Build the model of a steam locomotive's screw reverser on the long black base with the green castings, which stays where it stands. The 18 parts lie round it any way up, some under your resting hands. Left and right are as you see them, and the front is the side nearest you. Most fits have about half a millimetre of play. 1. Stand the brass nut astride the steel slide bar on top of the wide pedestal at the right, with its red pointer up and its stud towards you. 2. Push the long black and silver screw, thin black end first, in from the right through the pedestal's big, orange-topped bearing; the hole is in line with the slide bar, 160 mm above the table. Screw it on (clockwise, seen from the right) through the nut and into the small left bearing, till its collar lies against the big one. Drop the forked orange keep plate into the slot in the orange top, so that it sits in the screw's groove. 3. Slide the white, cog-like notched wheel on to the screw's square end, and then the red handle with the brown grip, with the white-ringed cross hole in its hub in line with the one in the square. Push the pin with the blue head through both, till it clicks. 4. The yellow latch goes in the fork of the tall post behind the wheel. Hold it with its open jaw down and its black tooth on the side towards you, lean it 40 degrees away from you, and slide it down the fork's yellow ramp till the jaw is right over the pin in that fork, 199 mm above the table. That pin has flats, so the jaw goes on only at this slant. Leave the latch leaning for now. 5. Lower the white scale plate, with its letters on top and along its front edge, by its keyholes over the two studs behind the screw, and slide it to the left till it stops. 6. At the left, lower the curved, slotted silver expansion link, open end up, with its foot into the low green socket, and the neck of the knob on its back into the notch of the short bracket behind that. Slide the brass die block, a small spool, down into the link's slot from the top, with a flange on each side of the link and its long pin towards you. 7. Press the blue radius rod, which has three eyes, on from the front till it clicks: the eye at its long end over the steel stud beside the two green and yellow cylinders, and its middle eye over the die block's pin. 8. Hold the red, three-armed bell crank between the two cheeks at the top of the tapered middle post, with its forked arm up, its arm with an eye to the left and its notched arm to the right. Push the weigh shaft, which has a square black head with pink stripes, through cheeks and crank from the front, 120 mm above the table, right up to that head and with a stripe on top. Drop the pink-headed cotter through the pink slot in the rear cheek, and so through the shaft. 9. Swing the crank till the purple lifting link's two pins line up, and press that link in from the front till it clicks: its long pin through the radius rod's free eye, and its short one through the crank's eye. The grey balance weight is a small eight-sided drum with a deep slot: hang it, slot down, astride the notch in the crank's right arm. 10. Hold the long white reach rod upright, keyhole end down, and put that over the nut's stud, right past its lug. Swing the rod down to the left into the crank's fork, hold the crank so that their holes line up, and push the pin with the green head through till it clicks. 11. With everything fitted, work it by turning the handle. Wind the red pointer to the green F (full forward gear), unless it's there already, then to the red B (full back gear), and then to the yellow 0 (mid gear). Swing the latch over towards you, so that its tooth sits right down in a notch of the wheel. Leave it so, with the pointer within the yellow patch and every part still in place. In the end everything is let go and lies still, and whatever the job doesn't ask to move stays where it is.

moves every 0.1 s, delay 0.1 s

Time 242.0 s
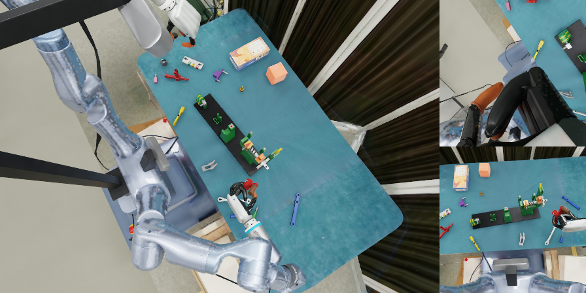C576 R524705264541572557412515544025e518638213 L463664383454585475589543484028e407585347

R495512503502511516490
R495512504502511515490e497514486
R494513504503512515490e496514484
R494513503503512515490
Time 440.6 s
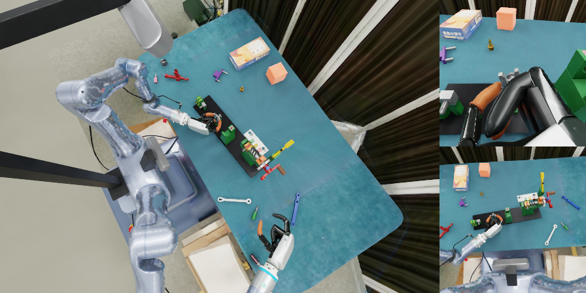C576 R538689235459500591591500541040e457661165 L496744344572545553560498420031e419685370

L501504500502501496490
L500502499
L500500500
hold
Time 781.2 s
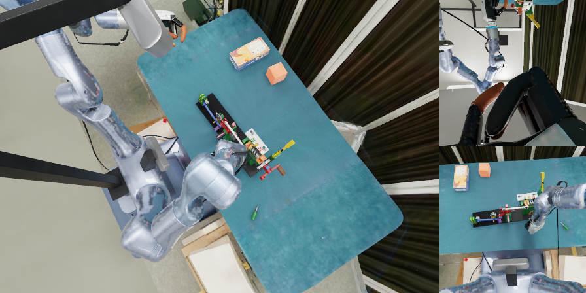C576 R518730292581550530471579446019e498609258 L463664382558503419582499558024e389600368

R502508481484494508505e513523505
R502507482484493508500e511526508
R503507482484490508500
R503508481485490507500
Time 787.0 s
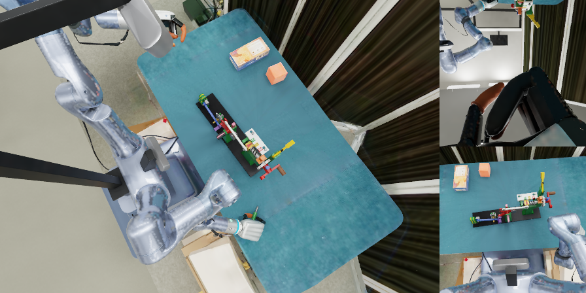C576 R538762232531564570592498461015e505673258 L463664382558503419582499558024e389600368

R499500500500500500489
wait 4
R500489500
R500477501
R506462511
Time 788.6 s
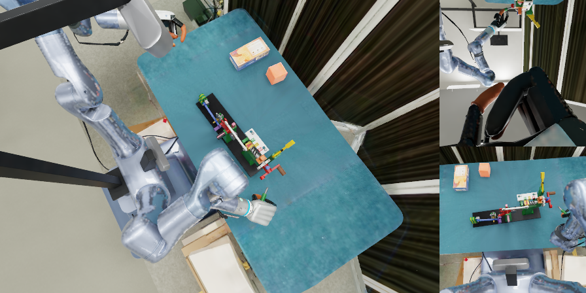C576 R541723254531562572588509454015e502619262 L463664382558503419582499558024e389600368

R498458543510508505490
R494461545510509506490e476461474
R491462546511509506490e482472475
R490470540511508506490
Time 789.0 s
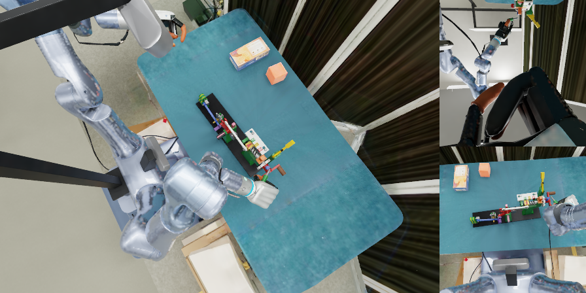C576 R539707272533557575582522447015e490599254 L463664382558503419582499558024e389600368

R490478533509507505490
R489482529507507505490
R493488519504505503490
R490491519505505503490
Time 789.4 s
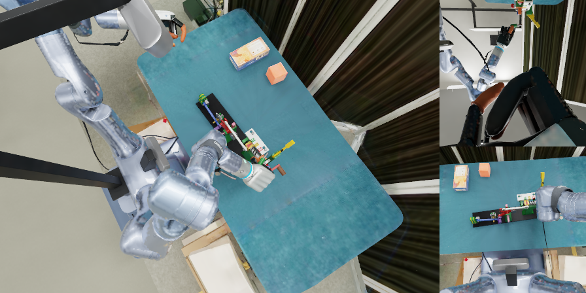C576 R535698285536551578575533443015e487594250 L463664382558503419582499558024e389600368

R484492525506506505490
R480491532507506506490
R488495519504504504490
R485500517504503504490e503503504
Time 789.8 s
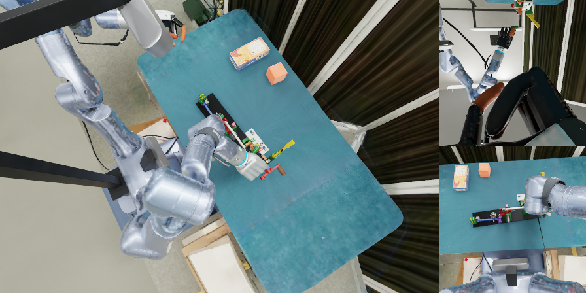C576 R529695295539547579568543441015e485595252 L463664382558503419582499558024e389600368

R479502521506505505490
R475504526507506506490
R485502516504504503490
R483506514504503503490
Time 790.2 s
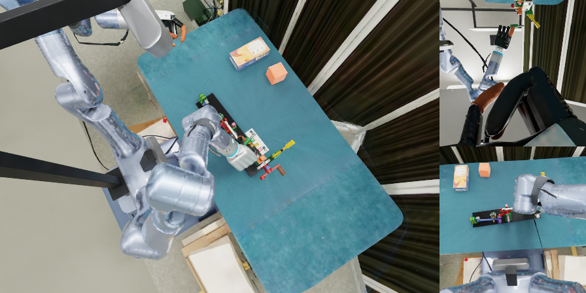C576 R522696303542543580561552440015e485596255 L463664382558503419582499558024e389600368

R477510517505505505490
R471513522506505506490
R482508515504503503490
R482511512503502503490e501507508
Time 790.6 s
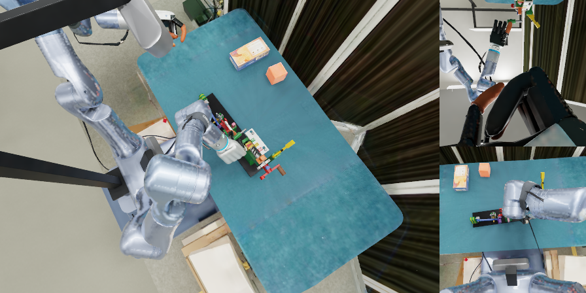C576 R513700309545540579553559439015e484598260 L463664382558503419582499558024e389600368

R477515514505504504490e501509511
R472519515505503505490
R482512509503502503490
R481514508502501502490
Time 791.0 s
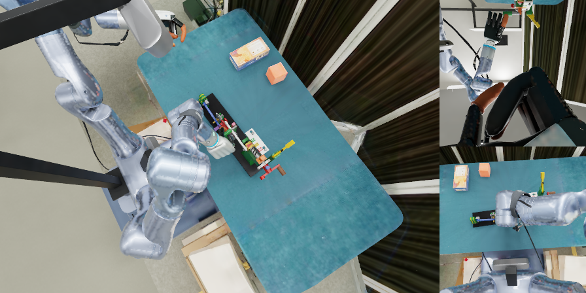C576 R505705315548538579546566441015e483601264 L463664382558503419582499558024e389600368

R477519509503502502490
R472523511503502503490
R483514507502501502490
R486514506e498509510
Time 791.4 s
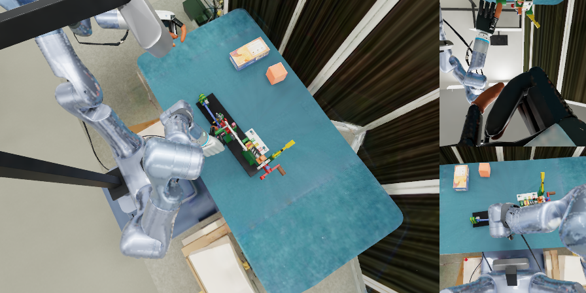C576 R496713318550536579542570442015e480605270 L463664382558503419582499558024e389600368

R486516505
R484517504500499501490
R488513504
R491510504
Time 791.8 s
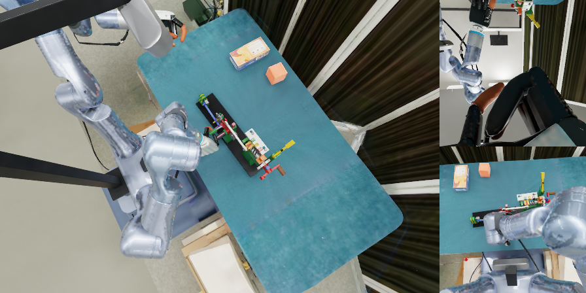C576 R490719320550536579541570442015e478608274 L463664382558503419582499558024e389600368

R494506503
R500504505
R504503507
R505503507
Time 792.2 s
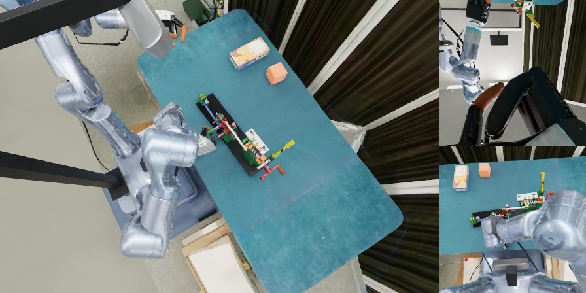C576 R488721321549536579541571442015e477611276 L463664382558503419582499558025e389600368

R505503505
R506503505
R506503505
R504502503
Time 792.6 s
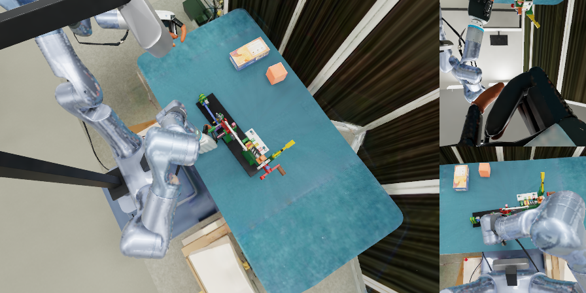C576 R490723324549536579541571442015e477612277 L463664382558503419582499558025e389600368

R502501500
R502500500
R502500500
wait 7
R501500501
R501501503501499499490
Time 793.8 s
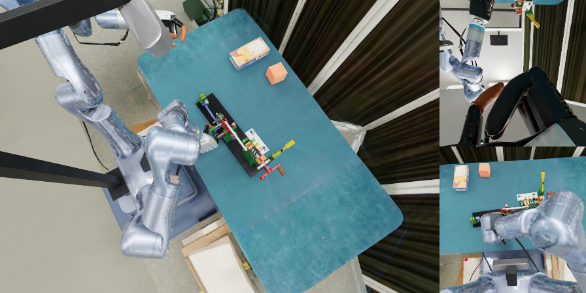C576 R490723324549536579541571442015e478613278 L463664382558503419582499558025e389600368

R502501503
R501500502
R502500502
R502500502
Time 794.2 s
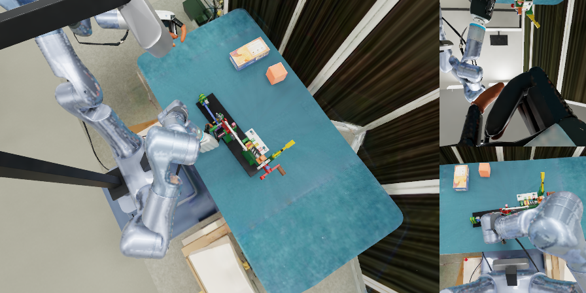C576 R491723325549535580542571443015e478613278 L463664382558503419582499558025e389600368

R503500502
R503499502
R502499501
hold
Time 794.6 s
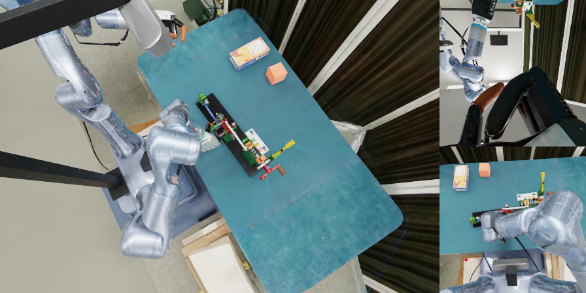C576 R492723325549535580542571443015e478614278 L463664382558503419582499558025e389600368

hold
hold
R501500501
R502500501
R502499499
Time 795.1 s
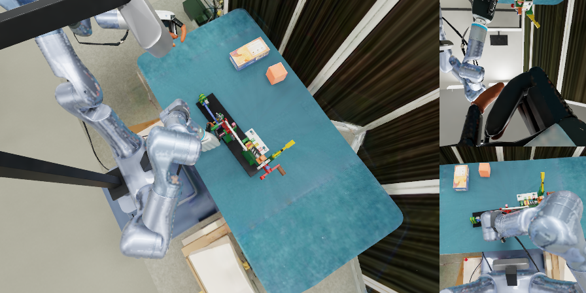C576 R492723326549535580542571443015e478614278 L463664382558503419582499558025e389600368

R502498498
R502497497
R502497497
R502498498
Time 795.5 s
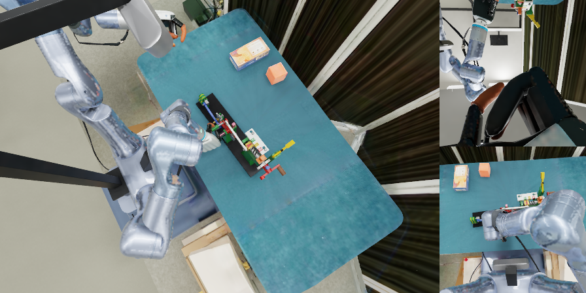C576 R493723325549535580542571443015e479613277 L463664382558503419582499558025e389600368

R502498498
R502498497
R502498497
R503498498
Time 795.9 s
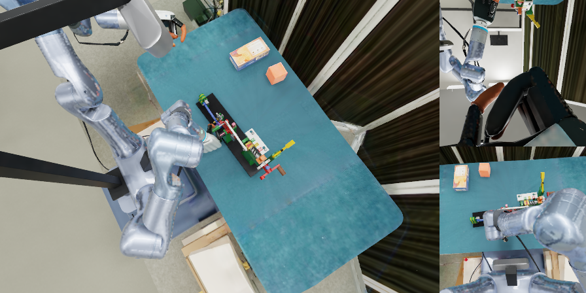C576 R494722324549535580542571443015e479612276 L463664382558503419582499558025e389600368

R503498498
R503498497
R503498497
R502499499
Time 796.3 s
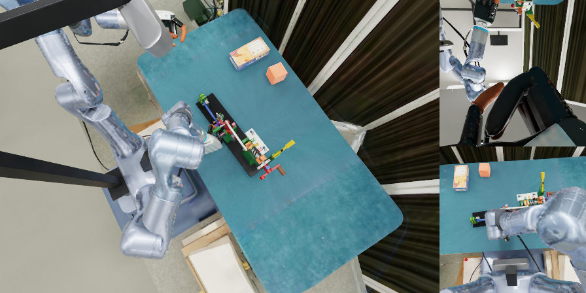C576 R494721323549535580542571443015e480611275 L463664382558503419582499558025e389600368

hold
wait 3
R501500501
R503500502
R503500503
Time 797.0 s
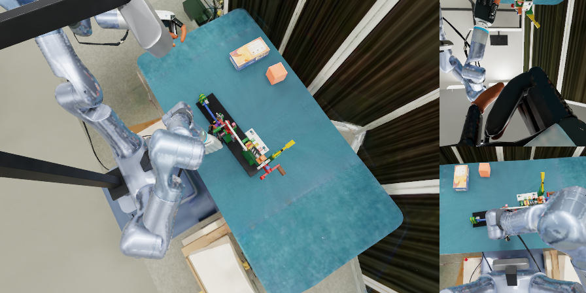C576 R495721323549535580542571443015e480611275 L463664382558503419582499558025e389600368

R504499503
R504499503
R503500502
R500500500
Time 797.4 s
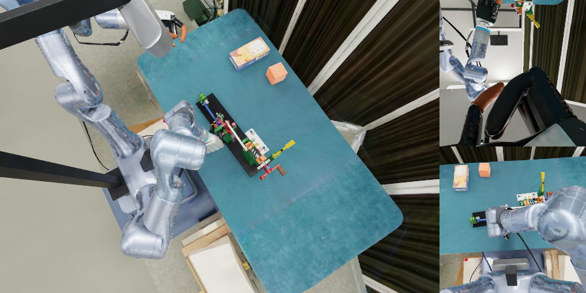C576 R496721323549535580542571443015e481612275 L463664382558503419582499558025e389600368

R500500500
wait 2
R500500501
R501500501
R502500502
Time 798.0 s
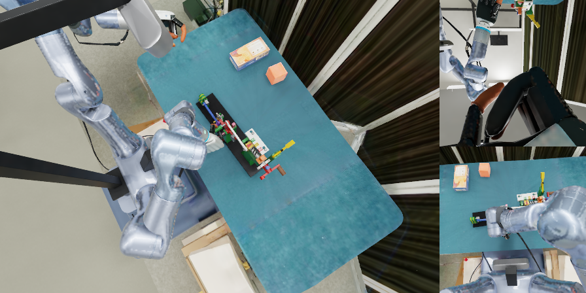C576 R496721324549535580542571443015e481612275 L463664382558503419582499558025e389600368

R502500502
R502500502
R502499502
R502499502
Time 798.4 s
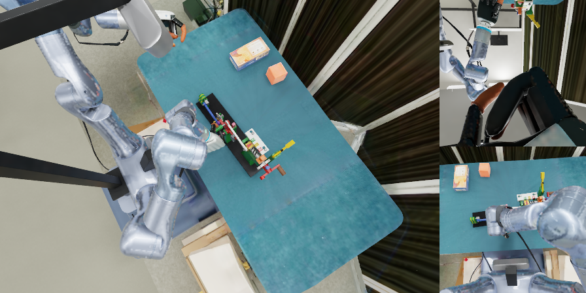C576 R497721324549535580543571443015e481612275 L463664382558503419582499558025e389600368

R502500502
R503500503
R504500503
R504499503
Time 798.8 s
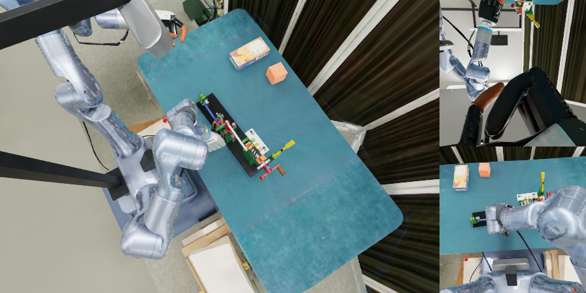C576 R498721325549535580543571443015e482613276 L463664382558503419582499558025e389600368

R503499503
R502500502
R502500502
R502500503
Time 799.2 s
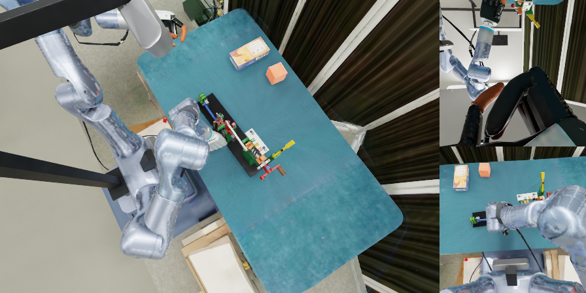C576 R499721326549535580542571443015e482613276 L463664382558503419582499558025e389600368

R503499503
R501499501
R500500501
hold
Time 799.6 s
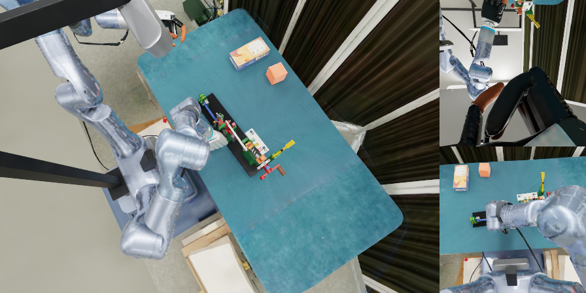C576 R500721326549535580543570443015e483614276 L463664382558503419582499558025e389600368

hold
R500499501500500500514
R500499501500500500513
R500500501500500500509
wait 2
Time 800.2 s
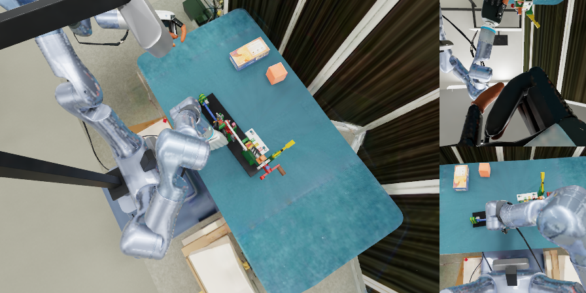C576 R500721327549535580543570443017e483614276 L463664382558503419582499558025e389600368

hold
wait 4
R504491493
R509482486
R521469488
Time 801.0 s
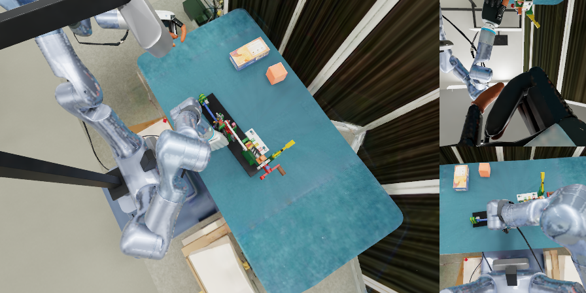C576 R501719325548535580543570443017e484612273 L463664382558503419582499558025e389600368

R529461493501500499500
R537458496503498496500
R538459498503494495500
R541460495503490492506e517486465
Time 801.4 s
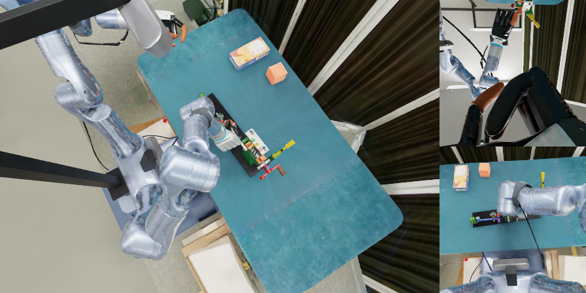C576 R513704322545532583548570447017e489604262 L463664382558503419582499558025e389600368

R544461494505489491506e517488461
R544464491505487490506
R544466491506487489505
R538473490505488490505
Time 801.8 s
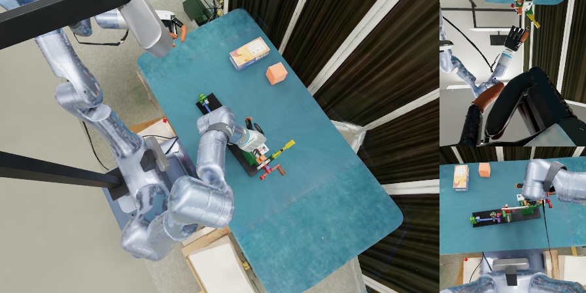C576 R531688320532522592566565461021e494599247 L463664382558503419582499558025e389600368

R533479489504489492505
R525485491504491494500
R527487489504491493505
R528489487504487491505
